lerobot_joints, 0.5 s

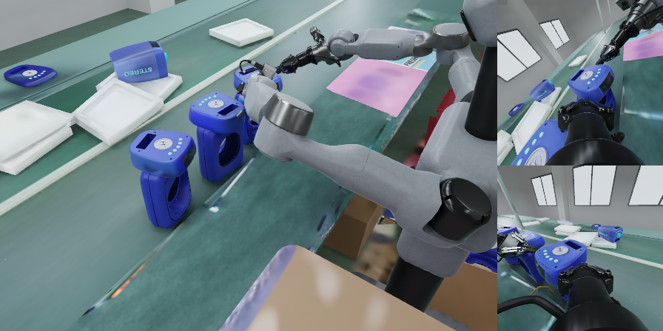R joints -135 -27 95 72 88 -17 -25, 733 -343 229, 76 45 -46, 51 -86 -1, 0. L joints 133 77 -93 -72 -85 12 2, 718 -173 228, 60 -65 -47, -80 -40 -45, 0. Camera 43 823 888, 43 -64 -64, -83 -56 1
{"right_j1.pos": -135.4, "right_j2.pos": -26.8, "right_j3.pos": 95.2, "right_j4.pos": 71.7, "right_j5.pos": 88.3, "right_j6.pos": -16.6, "right_j7.pos": -24.8, "right_grip.pos": 0, "left_j1.pos": 133.1, "left_j2.pos": 77.3, "left_j3.pos": -92.5, "left_j4.pos": -72.1, "left_j5.pos": -85.0, "left_j6.pos": 11.8, "left_j7.pos": 2.5, "left_grip.pos": 0}

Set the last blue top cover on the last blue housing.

{"right_j1.pos": -135.4, "right_j2.pos": -26.7, "right_j3.pos": 95.0, "right_j4.pos": 70.3, "right_j5.pos": 87.7, "right_j6.pos": -16.6, "right_j7.pos": -26.3, "right_grip.pos": 0, "left_j1.pos": 133.6, "left_j2.pos": 75.3, "left_j3.pos": -93.4, "left_j4.pos": -73.6, "left_j5.pos": -83.8, "left_j6.pos": 11.8, "left_j7.pos": 2.9, "left_grip.pos": 0}
